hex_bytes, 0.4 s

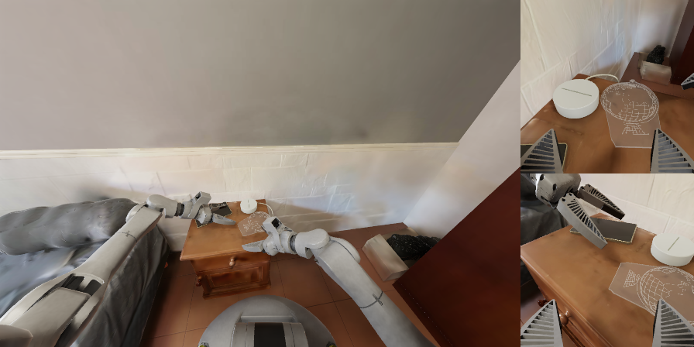R -29 619 420, -61 61 51, 64 0 77, 119. L -167 611 551, 71 57 41, 50 0 -87, 119. Base. Camera 697, 0 54 84, 100 0 0

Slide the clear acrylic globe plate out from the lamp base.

80080080080080080002880080080080080080003290A7F87E6
